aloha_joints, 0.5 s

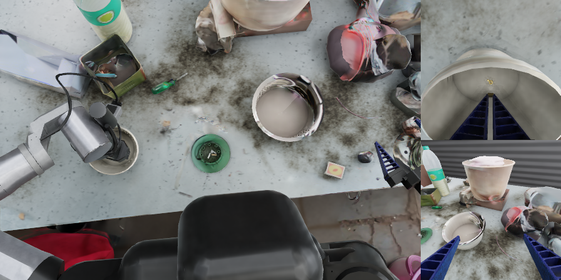R joints 74 -51 -52 -125 12 -42 -9, 248 -416 257, 89 37 -26, 39 -92 1, 103. L joints -59 76 -64 -116 78 77 53, 305 261 29, 0 0 -100, -35 -94 0, 9. Camera 140 7 1026, 18 -2 -98, -10 -99 0
[-1.034, 1.321, -1.123, -2.023, 1.368, 1.340, 0.924, 0.08, 1.294, -0.895, -0.906, -2.174, 0.213, -0.727, -0.150, 1.00]

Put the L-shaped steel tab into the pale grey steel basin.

[-0.989, 1.301, -1.085, -2.010, 1.347, 1.357, 0.935, 0.19, 1.294, -0.895, -0.906, -2.174, 0.213, -0.727, -0.150, 1.00]
